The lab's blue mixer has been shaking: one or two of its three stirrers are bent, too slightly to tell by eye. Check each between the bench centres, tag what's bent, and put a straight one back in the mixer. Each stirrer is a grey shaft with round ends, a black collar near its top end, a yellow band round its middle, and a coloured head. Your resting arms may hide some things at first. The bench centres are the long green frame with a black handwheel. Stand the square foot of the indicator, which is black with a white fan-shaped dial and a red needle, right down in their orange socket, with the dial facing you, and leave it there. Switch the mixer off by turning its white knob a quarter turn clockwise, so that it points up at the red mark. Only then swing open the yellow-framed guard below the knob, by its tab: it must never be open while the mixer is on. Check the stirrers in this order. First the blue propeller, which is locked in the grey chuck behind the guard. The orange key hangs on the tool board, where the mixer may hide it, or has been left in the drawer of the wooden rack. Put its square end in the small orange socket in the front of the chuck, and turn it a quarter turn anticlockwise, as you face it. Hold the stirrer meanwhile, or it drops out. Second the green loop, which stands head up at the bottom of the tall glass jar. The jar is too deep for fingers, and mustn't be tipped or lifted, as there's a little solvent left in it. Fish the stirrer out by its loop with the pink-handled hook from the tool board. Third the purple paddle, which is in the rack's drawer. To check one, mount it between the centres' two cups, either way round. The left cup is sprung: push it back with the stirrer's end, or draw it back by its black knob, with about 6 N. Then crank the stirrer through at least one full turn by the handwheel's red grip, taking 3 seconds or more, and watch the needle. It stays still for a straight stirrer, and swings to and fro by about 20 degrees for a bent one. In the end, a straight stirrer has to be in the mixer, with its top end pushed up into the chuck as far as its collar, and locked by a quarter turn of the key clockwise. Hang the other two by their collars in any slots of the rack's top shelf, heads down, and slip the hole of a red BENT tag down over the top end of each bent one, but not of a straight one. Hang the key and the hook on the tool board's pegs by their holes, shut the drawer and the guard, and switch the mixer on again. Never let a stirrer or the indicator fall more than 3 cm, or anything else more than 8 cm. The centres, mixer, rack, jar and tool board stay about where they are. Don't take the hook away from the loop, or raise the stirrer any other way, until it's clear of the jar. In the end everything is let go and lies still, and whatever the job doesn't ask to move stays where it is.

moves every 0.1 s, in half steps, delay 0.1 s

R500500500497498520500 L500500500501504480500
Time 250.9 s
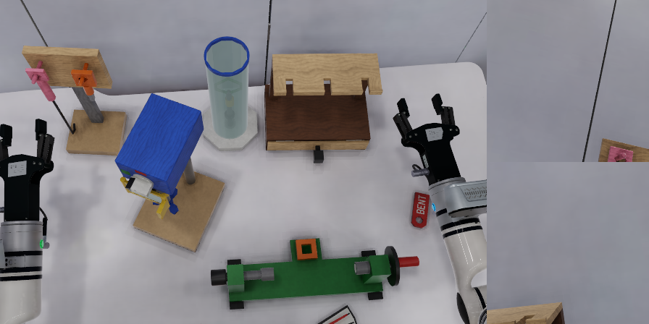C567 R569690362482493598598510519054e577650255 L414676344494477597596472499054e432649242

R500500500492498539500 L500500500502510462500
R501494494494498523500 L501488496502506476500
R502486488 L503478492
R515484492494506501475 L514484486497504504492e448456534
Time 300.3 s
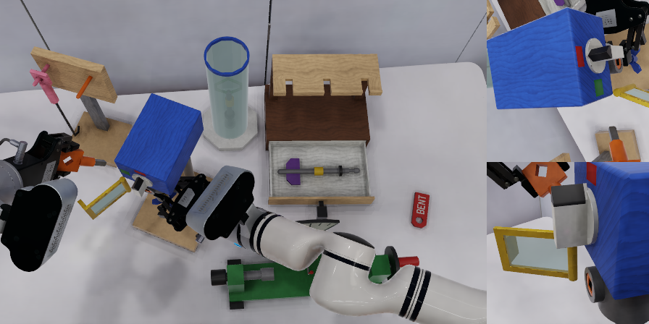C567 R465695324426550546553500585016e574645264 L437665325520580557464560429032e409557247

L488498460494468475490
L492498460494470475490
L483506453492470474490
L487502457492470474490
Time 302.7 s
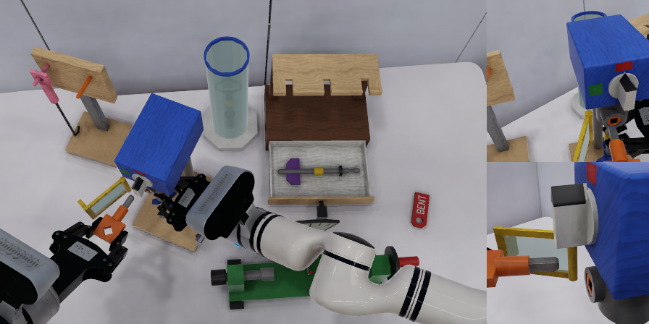C567 R465695324426550546553500585016e574645264 L452677303535562570588505452032e391613204

L516512503498492488490
L510510502499494492490
L510510502499494494490
L512510502499494492490
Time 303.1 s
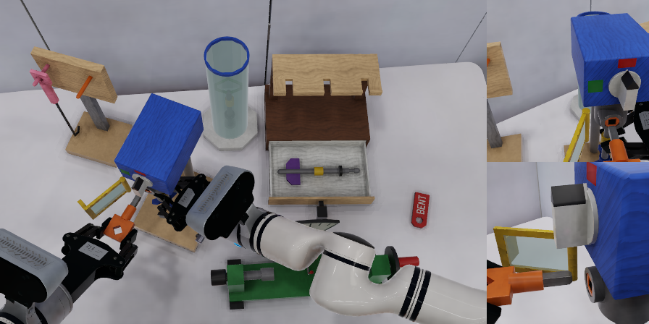C567 R465695324426550546553500585016e574645264 L454679304535560572590499456032e394620202

L512512502499494492490
L512510502499494492490
L508506501499496494490
L502504498
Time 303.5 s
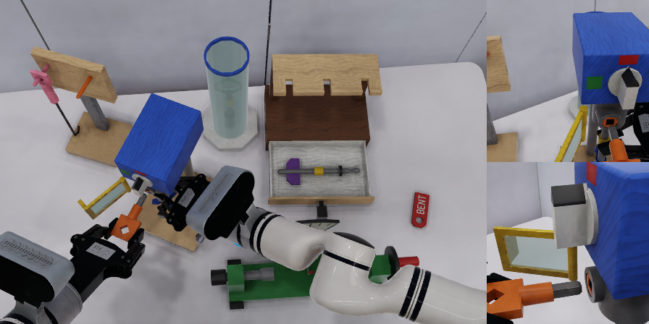C567 R465695324426550546553500585016e574645264 L456681305535559573591495459032e396624201

hold
hold
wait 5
L500500502502500502490
L502500502504500503490
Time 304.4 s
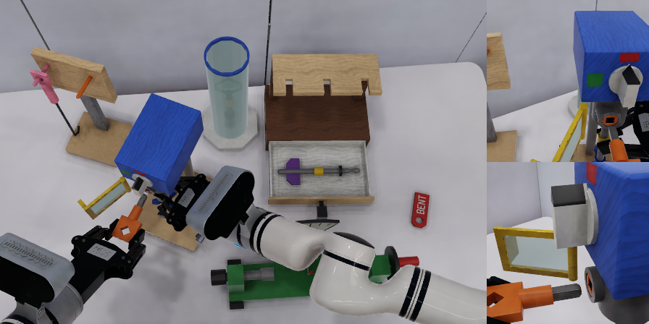C567 R465695324426550546553500585016e574645264 L456681304535559573591495460032e397625201

L501498504507498507490
L503498505509498510490
L503496507509498508490
L501498504507498505490
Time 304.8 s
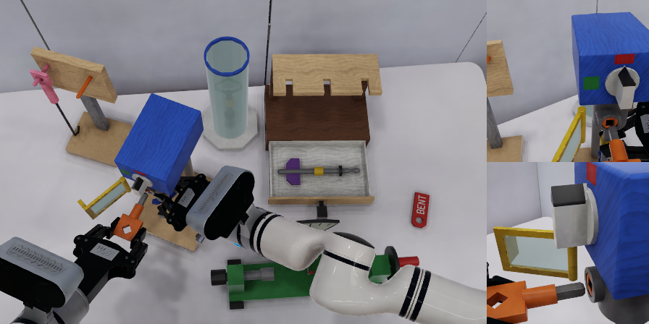C567 R465695324426550546553500585016e574645264 L457681305532557576592500461032e400629199

hold
hold
hold
L499498504
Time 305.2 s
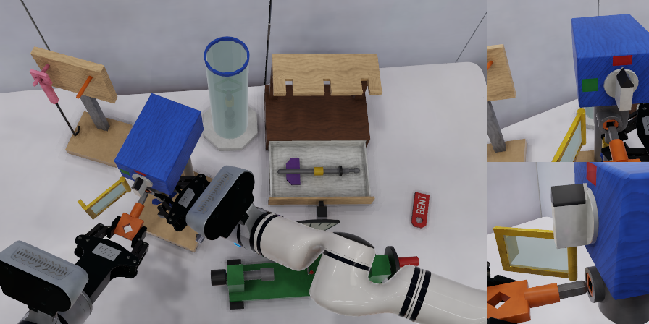C567 R465695324426550546553500585016e574645264 L457681305531556577592502461032e402631197

L501498506
L503498507
L503496509
L502496511
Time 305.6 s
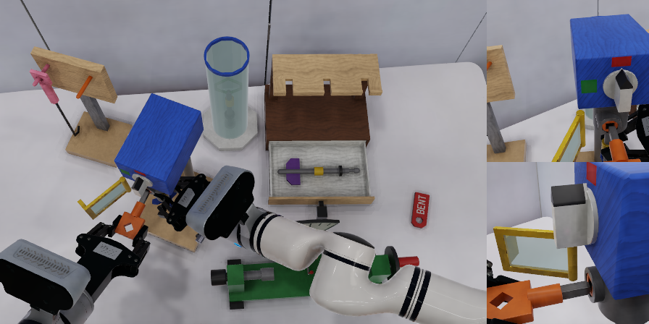C567 R465695324426550546553500585016e574645264 L457681306531556577592503461032e403632198

L504496513
L506494515
L508494515
L508496515
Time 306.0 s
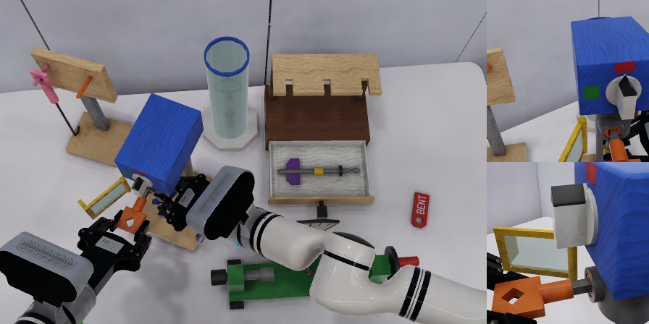C567 R465695324426550546553500585016e574645264 L458681308530556577592503461032e403633200

L506496513
L504498511
L503498507
L501498504
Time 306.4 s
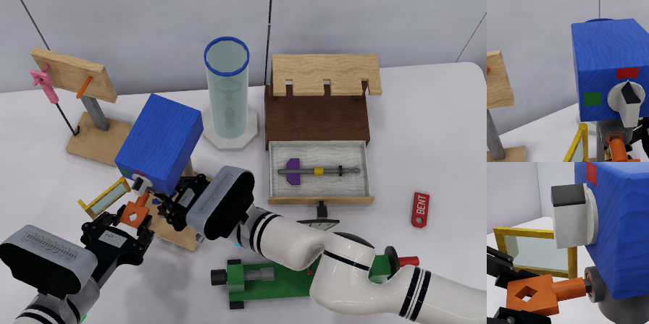C567 R465695324426550546553500585016e574645264 L458681310530556577592503461032e403634202

L502498502
L502498502
L502498502
L502496502
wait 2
L502498500497500483490
L504500501493500468490
L502498500494500463490
L500496500494500463490
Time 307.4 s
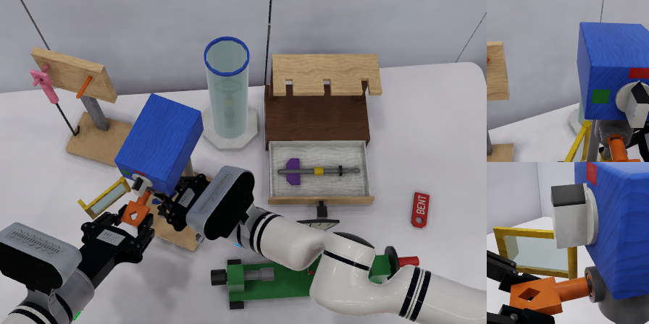C567 R465695324426550546553500585016e574645264 L459681310538553576592488462032e399629204

L500496500492498462490
L498496500492498464490
L498496500494498465490
L498496502493498466490
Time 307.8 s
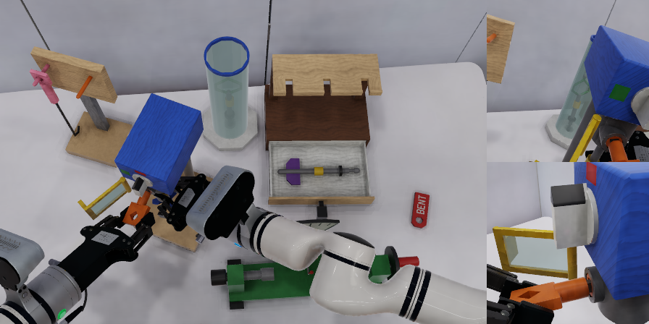C567 R465695324426550546553500585016e574645264 L460681309551544574585459465032e391617211

L497494504493498466490
L497496504493498466490
L497496504495498467490
L497496504493496466490
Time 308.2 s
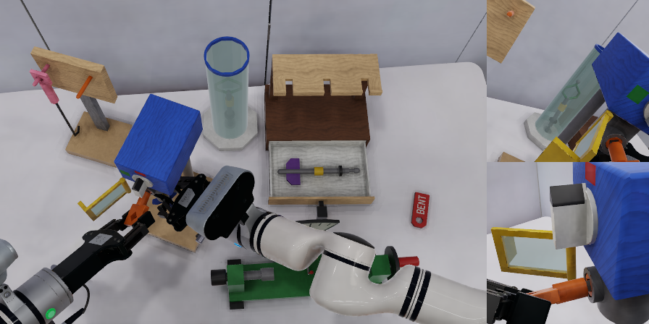C567 R465695324426550546553500585016e574645264 L461680309560533572571435471032e390612222

L497496504491494466490
L497496504492494464490
L495496503492492464490
L497498504491492466490
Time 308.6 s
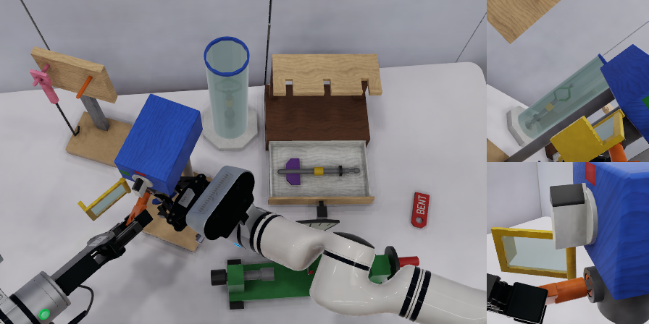C567 R465695324426550546553500585016e574645264 L461680309565522573552417479032e392616226

L497498504490492464490
L495498503490492464490
L495498505489490466490
L495498505487490466490
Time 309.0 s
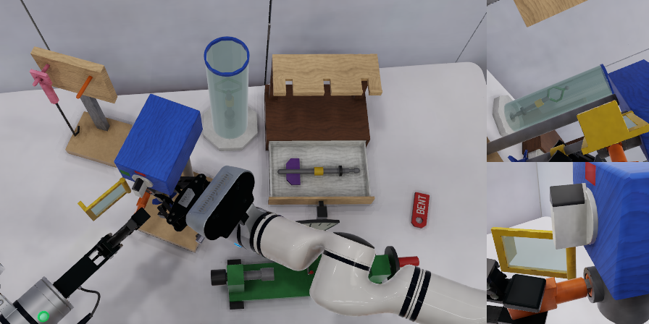C567 R465695324426550546553500585016e574645264 L461679309566510574529405488032e395623228

L493498505487490466490
L493498505487490466490
L491500505485488465490
L491500505485488465490
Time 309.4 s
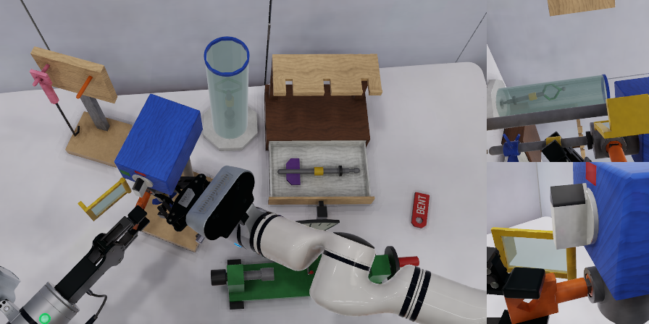C567 R465695324426550546553500585016e574645264 L461679309564501577504400498032e399628228

L491502505491492480490
L493502503497496493490
L495502503
L495502503
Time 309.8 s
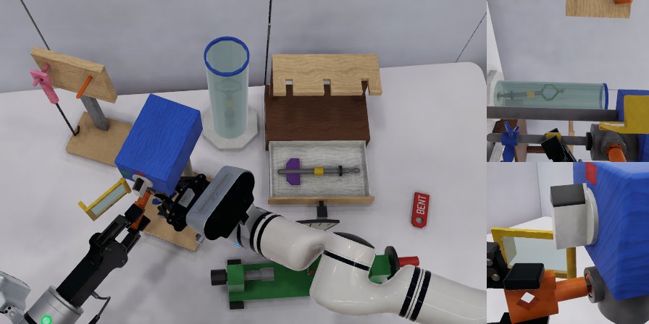C567 R465695324426550546553500585016e574645264 L461678309561498579492400503032e400631227

L493502503
L493502503
L493502503
L496502501
L496502501
R500500498 L496502501
R500502498 L496502501
R501502496498500498490 L496502501
R503502496 L496502501
R500502498 L496502501
R500504498e503492509 L496502501
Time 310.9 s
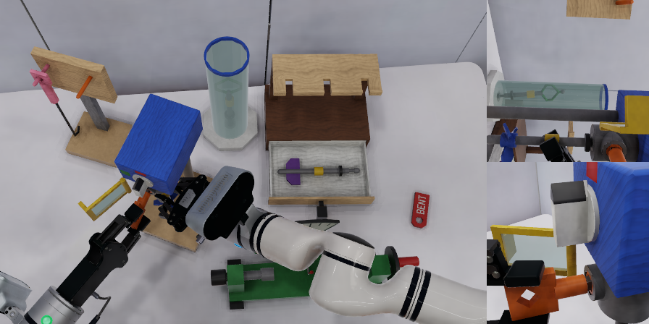C567 R465696324427551546553500585016e574645264 L461678309560497580491400503032e401631227

R500510498e503494509
R502514500
R502514498
R500514498
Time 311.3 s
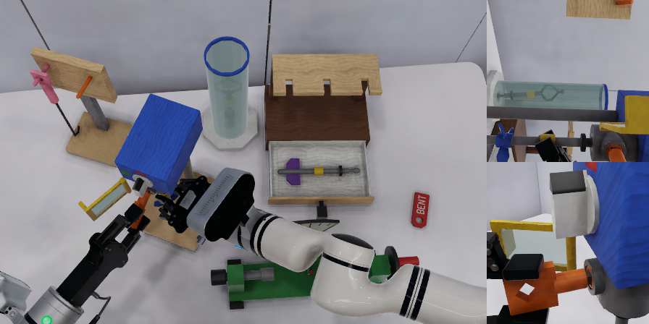C567 R465697323427550546553500585016e574645265 L461678309560497580491400503032e401631227

R500516498
R500512498
R500512498
R500516498
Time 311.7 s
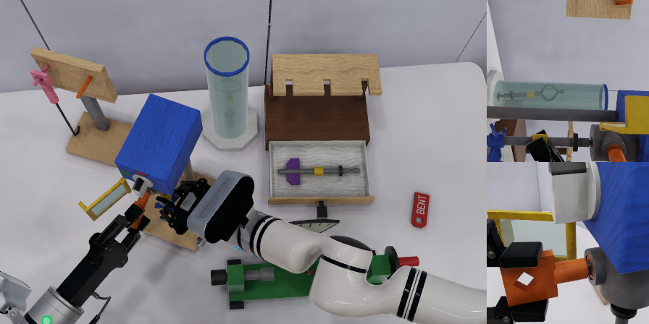C567 R465699323427550546553500585016e573645264 L461678309560497580491400503032e401631227

R500514498
R500508498e499496506
R500508498e501494508
R502506500
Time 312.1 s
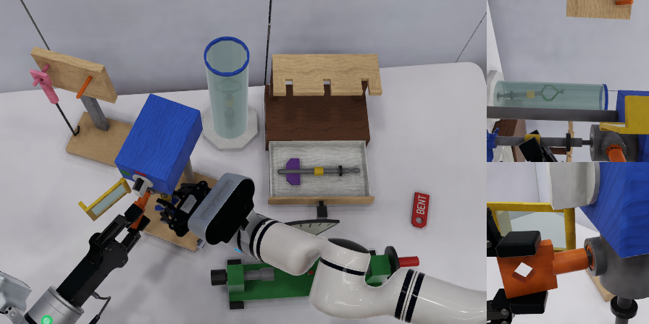C567 R465701323427550546554501584016e573645264 L461678309560497580491400503032e401631227

hold
hold
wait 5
R500508500
R500516500
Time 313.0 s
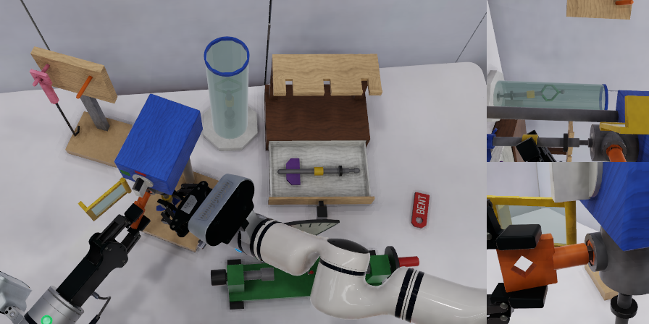C567 R466702323427551546553500585016e573645265 L461678309560497580491400503032e401631227

R498518500
R498518500
R516508490498502502490
R533496481493504503490
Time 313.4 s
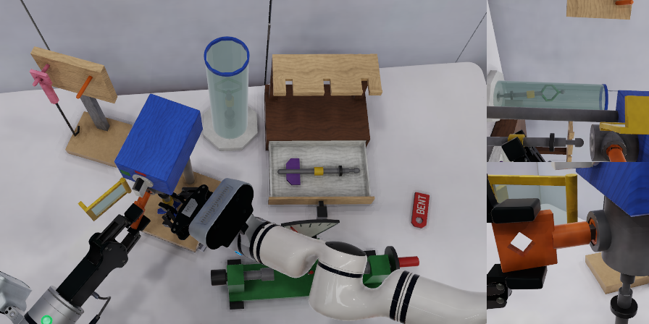C567 R466706323427551545553500585016e572646263 L461678309560497580491400503032e401631227

R542486480482510509490
R545482485473518514490
R543478485469518515490
R541476482469518515490e549484500
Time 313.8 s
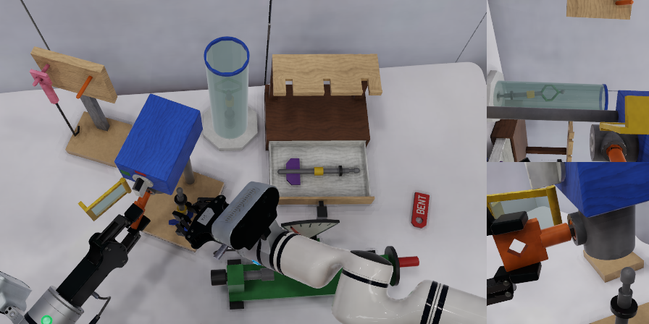C567 R472702318426552544558516580016e581646261 L461678309560497580491400503032e401631227

R543476485471518514490
R543476485473518514490
R543478485469520515490
R541478482469518515490
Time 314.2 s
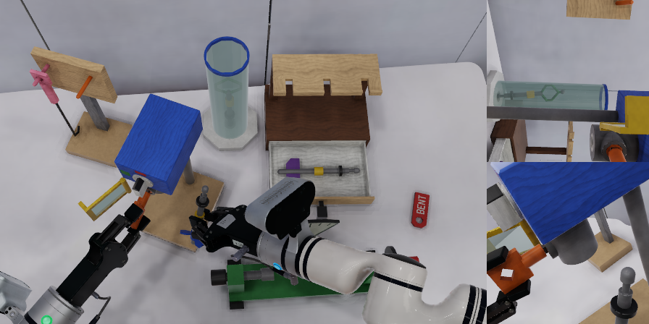C567 R480697313426553541564540565016e590643259 L461678309560497580491400503032e401631227

R541476484469518513490
R541476484469518513490
R541478484469518513490
R543480485469520513490
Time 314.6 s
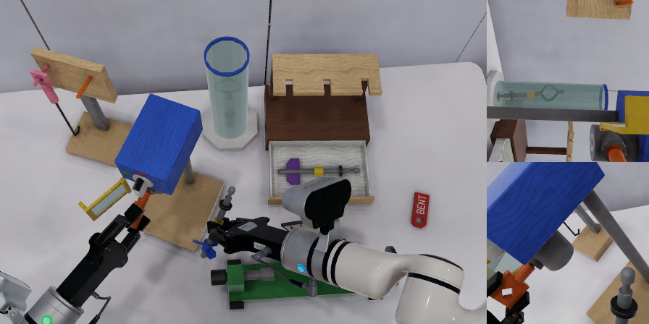C567 R487693309425554538566559546016e598641256 L461678309560497580491400503032e401631227

R541482486470520511490
R541486486470520509490
R540488488471522505490
R538490490471522503490e523482494
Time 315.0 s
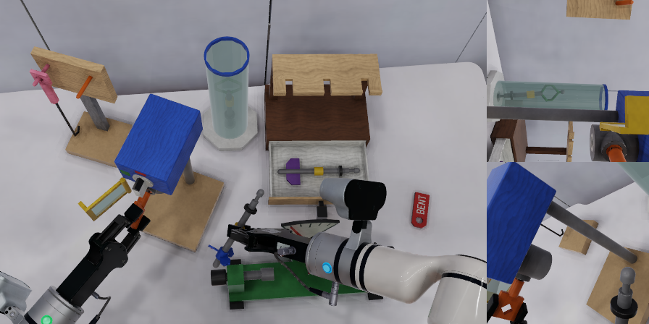C567 R495689306426557537566572521016e604638253 L461678309560497580491400503032e401631227

R536492490471520503490e522478504
R539492496472520499490
R537494498470522499490
R533498495470520497490
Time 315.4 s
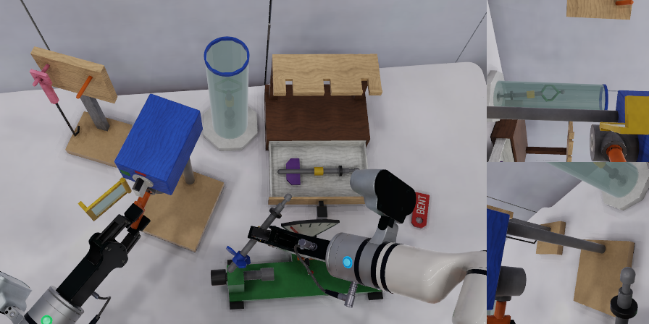C567 R502688304431564535566575493016e607635252 L461678309560497580491400503032e401631227

R533496495472520495490
R533494497474522496490
R533496497474524496490
R533498495474524496490
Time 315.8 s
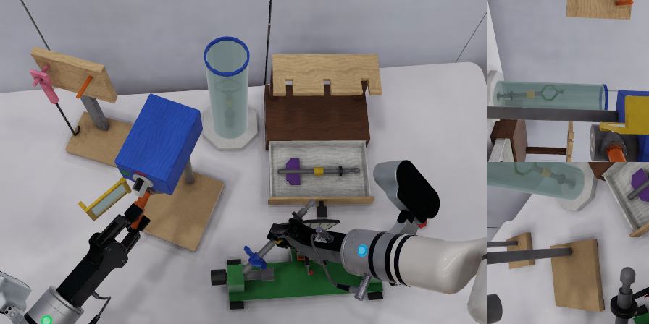C567 R510688303438572531564569466016e608633254 L461678309560497580491400503032e401631227

R531496495474524496490
R533496497476524496490
R533496497479526494490
R533496497477528494490
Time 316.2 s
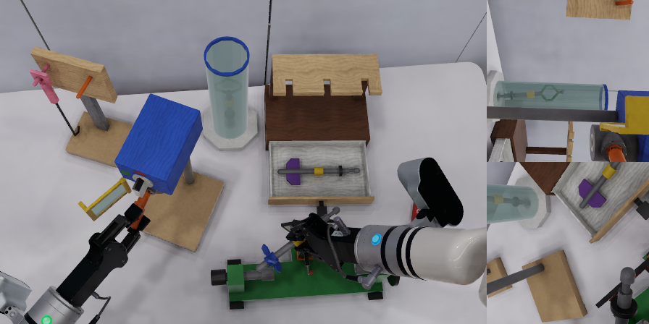C567 R517688302446580527556558441016e608631257 L461678309560497580491400503032e401631227

R531494497477526494490
R531496497479526494490
R529510497479528494490
R527522494479530494490
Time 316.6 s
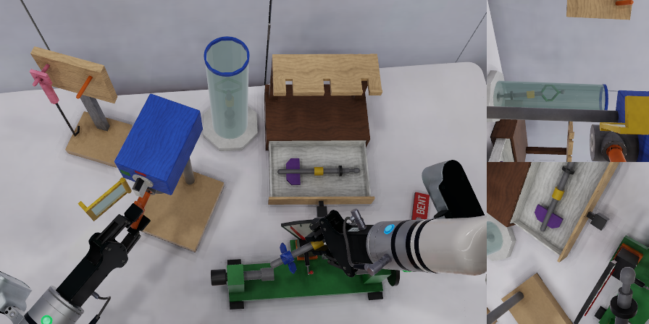C567 R523688300455586523544544422016e607630260 L461678309560497580491400503032e401631227

R520540491478530498490
R514552490480528499490
R508536491488518500490
R501530494492514501490
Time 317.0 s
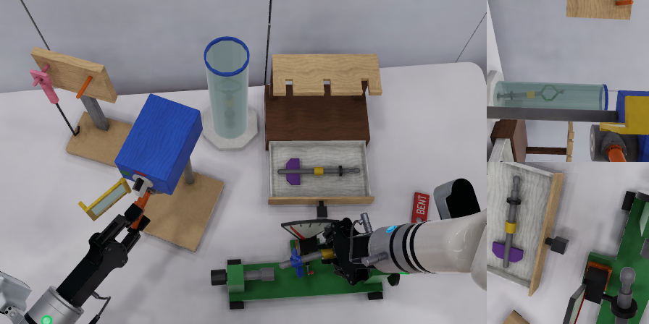C567 R527696299461590518528531409016e605633259 L461678309560497580491400503032e401631227

R501536494491516503490
R501536492491514503490
R503528494494512501490
R503522496494510501490
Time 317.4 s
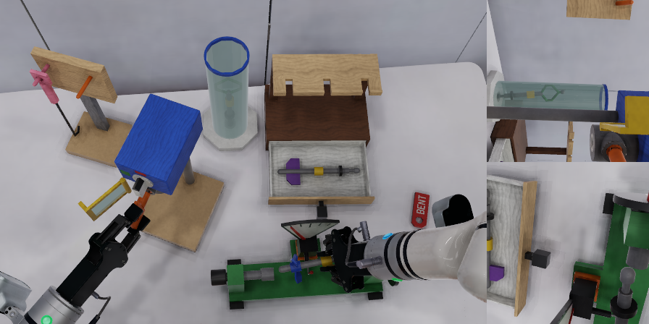C567 R528703297462591517519525405016e604636256 L461678309560497580491400503032e401631227

R500514498496508501490
R500512498498506502490
R500512498498506502490
R502514498496506501490
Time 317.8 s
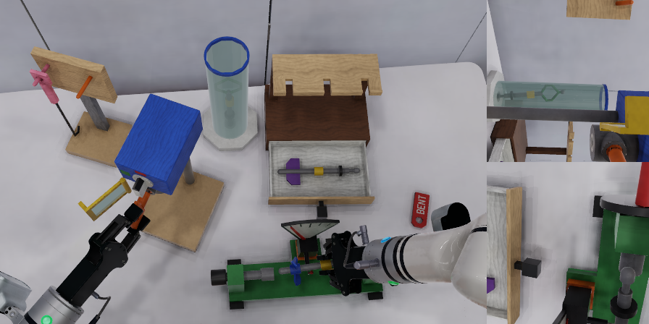C567 R528706296463591516515523404016e603638255 L461678309560497580491400503032e401631227

R500514498496506501490
R500514498496506499490
R500508498
hold
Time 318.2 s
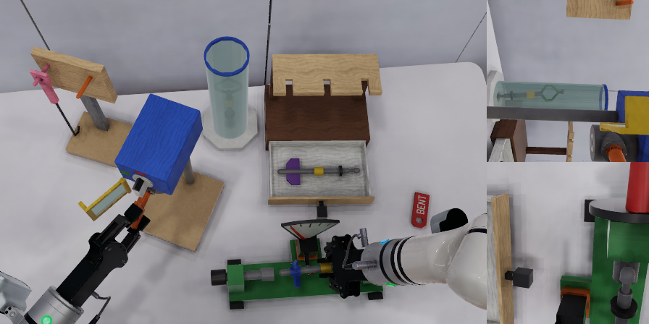C567 R528709296464592515511520403016e602639254 L461678309560497580491400503032e401631227

hold
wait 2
R494502501
R490504500500502498490
R480506499
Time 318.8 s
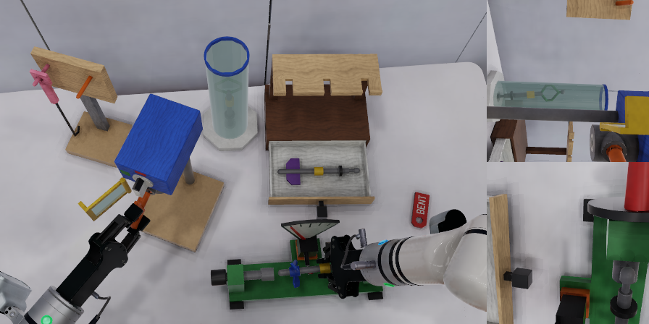C567 R528710296464592515510520403016e601640254 L461678309560497580491400503032e401631227

R472502499500500498490
R466500498
R466498498
R476500498
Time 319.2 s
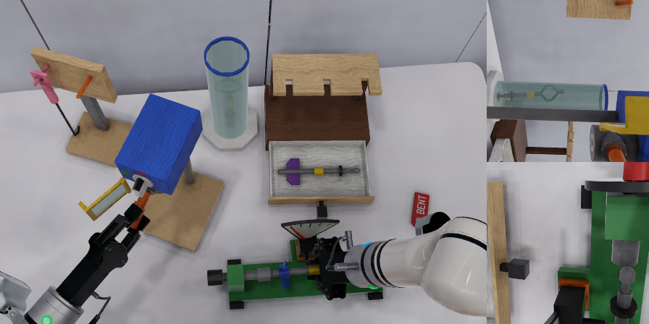C567 R523710295466593515510520402016e598641256 L461678309560497580491400503032e401631227

R486504500500500512490
R490510498499500520490
R498514498498502524490
R502512500498502524490
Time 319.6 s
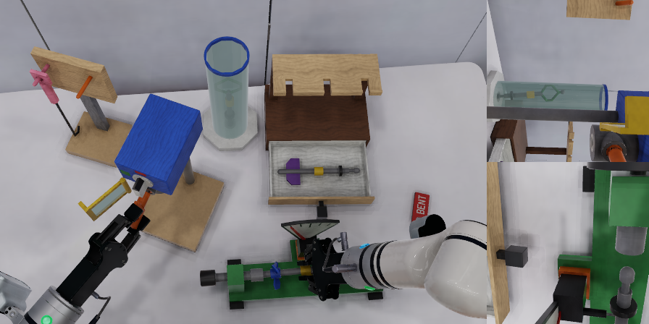C567 R521711295458589515509521403016e599642253 L461678309560497580491400503032e401631227

R508508499498504514490
R512504500497504506490
R510500502
R510500502
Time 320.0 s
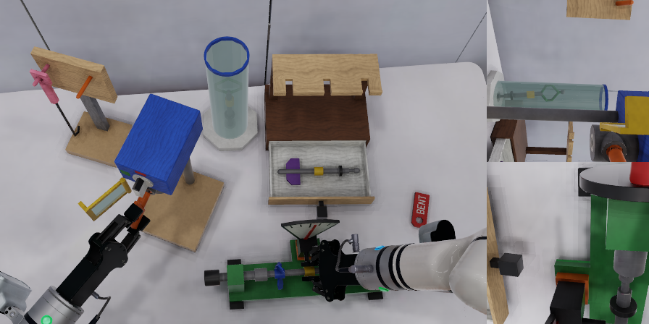C567 R522713295451586515506520402016e603642248 L461678309560497580491400503032e401631227

R508498501
R504498501
hold
hold
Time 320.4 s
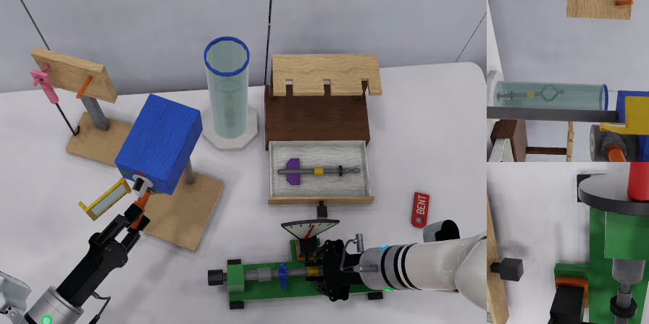C567 R524713295450585515506520402016e603642247 L461678309560497580491400503032e401631227

hold
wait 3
R500500500500500500514
R500500500500500500513
R500500500500500500510
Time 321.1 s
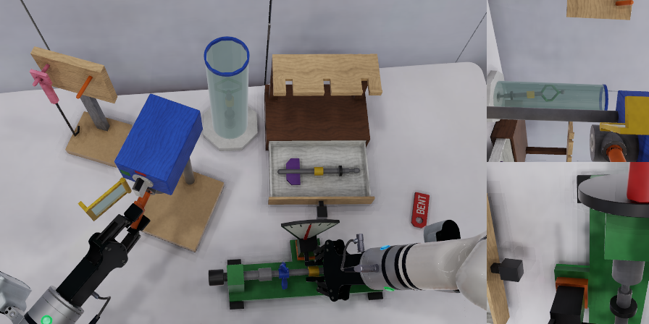C567 R524713295450585515506520402022e604642247 L461678309560497580491400503032e401631227

hold
hold
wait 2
R509486497
R519470495
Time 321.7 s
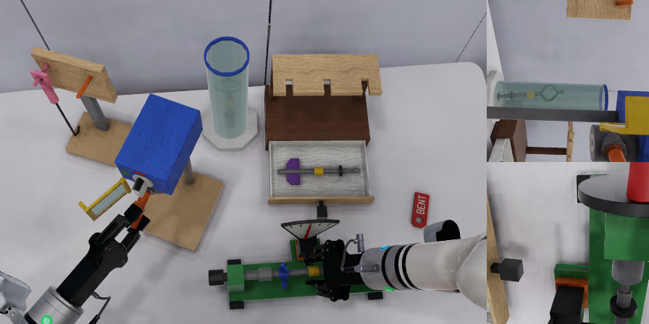C567 R524712295450585515506520402027e604641247 L461678309560497580491400503032e401631227

R543466499
R561468502
R564474502
R567480501
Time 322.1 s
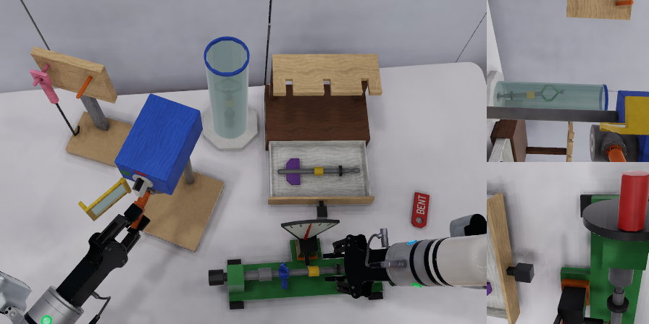C567 R532705296449585515506521402027e610636245 L461678309560497580491400503032e401631227

R571484501500500500500
R577486500
R553494501
R553496501
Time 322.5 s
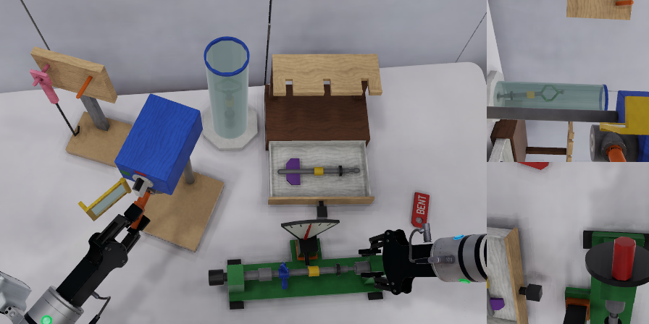C567 R545701296449585515506521403027e617630240 L461678309560497580491400503032e401631227

R559492500
R565494500
R551496498
R531498499
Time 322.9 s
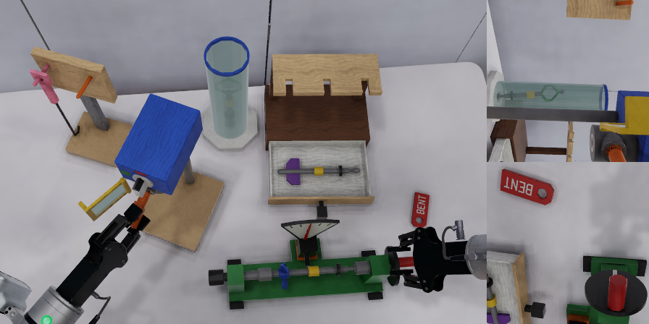C567 R555699297449585515507521403027e620626237 L461678309560497580491400503032e401631227

R524504500
R524506500500500502500
R526508500
R520506499
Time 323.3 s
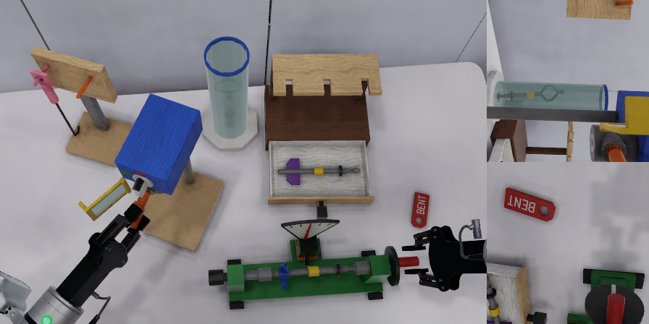C567 R560700297449584515506522403027e621625235 L461678309560497580491400503032e401631227

R516504501
R516504501
R516504499
R516504499
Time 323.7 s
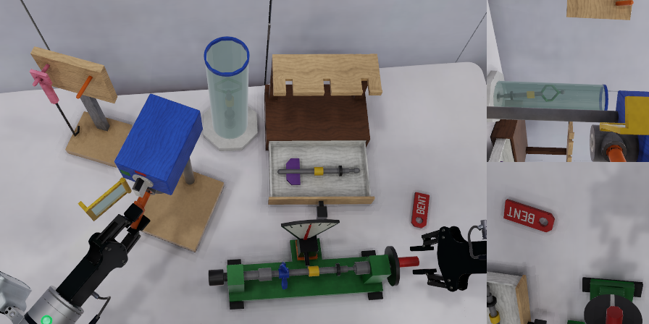C567 R563701297448584515506521403027e622625235 L461678309560497580491400503032e401631227

R512504500e496508499
R506502501e496508501
R498502498
hold
